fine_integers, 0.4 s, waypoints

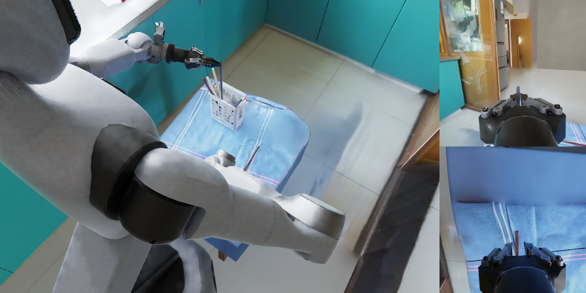R 357 -123 37, 34 3 -94, -9 100 0, 25. L 626 128 303, 41 -90 -14, -91 -42 2, 6. Camera -116 -389 1136, 45 31 -84, 57 -82 0
35735,-12310,3689,-1298,27863,247,2454,62650,12820,30303,16440,-10407,14148,643

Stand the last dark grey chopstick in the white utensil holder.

35756,-12413,2545,-1303,27869,226,2564,62693,12744,27741,16477,-10429,14105,0
